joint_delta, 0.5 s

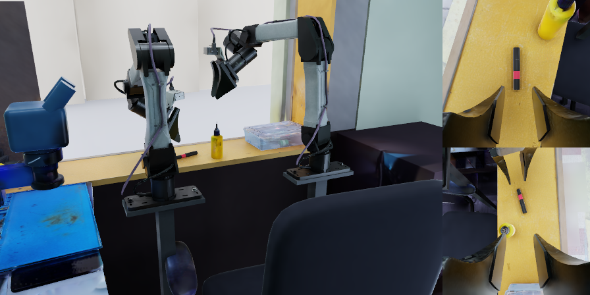R joints 20 95 88 -58 -50 -56, 304 -23 222, 0 82 -58, 100 -2 -3, 39. L joints 0 90 51 -33 53 66, 298 132 85, 19 -80 -57, -97 -24 1, 39. Camera -935 463 474, 88 -36 -32, -38 -93 -1

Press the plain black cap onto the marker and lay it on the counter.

done
